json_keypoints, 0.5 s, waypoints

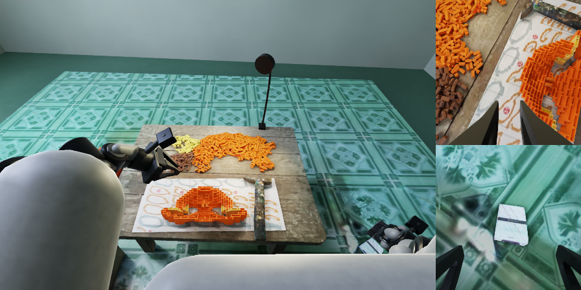R 354 -538 -169, 36 -42 -83, -82 -57 -6, 89. L 452 188 131, 25 -66 -71, -93 -37 2, 20. Base. Camera 66 58 625, 70 1 -71, 0 -100 -1
{"right": {"points": [310.3, -487.1, -69.0, 398.2, -506.9, -165.2, 309.0, -569.3, -172.1]}, "left": {"points": [422.8, 267.9, 215.9, 433.8, 181.0, 131.4, 471.2, 195.8, 130.7]}, "base": [0.0, 0.0, 0.000]}

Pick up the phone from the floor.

{"right": {"points": [318.3, -485.8, -98.0, 404.7, -513.0, -193.9, 311.4, -570.3, -199.1]}, "left": {"points": [424.0, 267.1, 214.5, 434.4, 180.0, 130.0, 473.0, 195.2, 129.3]}, "base": [-0.1, 0.1, 0.000]}
